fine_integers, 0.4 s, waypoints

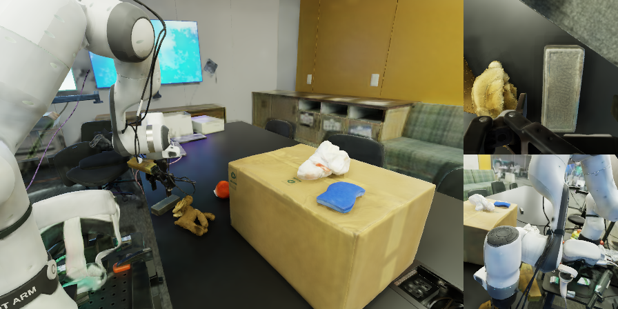R 286 480 83, -3 3 -100, -56 83 4, 88. Camera 242 -427 560, 36 87 -35, 92 -39 -4
28572,47953,8300,9162,-29861,-530,8842

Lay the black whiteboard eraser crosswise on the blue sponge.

29259,48646,7466,9193,-29998,-15,8909
